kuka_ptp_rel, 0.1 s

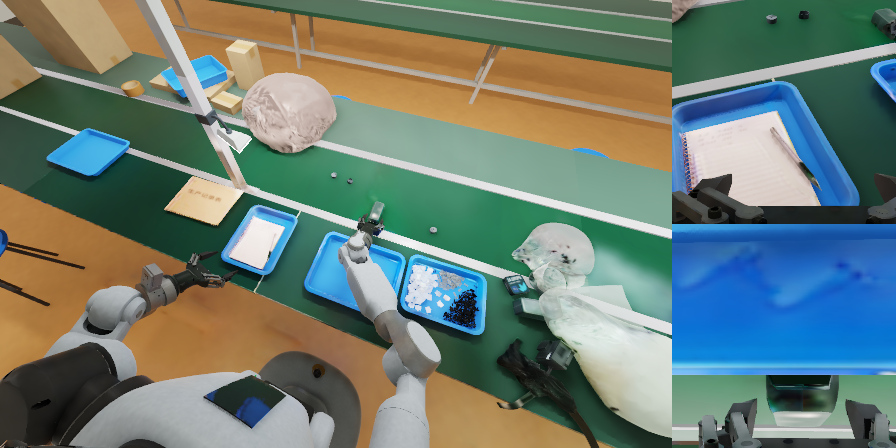R joints -20 89 -44 44 -114 0 -39, 755 2 18, 88 2 -47, -3 100 0, 64. L joints 129 -72 -75 -135 -27 30 30, 300 360 175, 79 -17 -58, -23 -97 -3, 102. Camera 171 -101 922, 46 23 -86, 42 -91 -2

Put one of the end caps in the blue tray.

R: PTP_REL {A1 0.43, A2 -1.25, A3 0.44, A4 3.27, A5 1.00, A6 2.67, A7 -1.82}
R: GRIP(64.8)
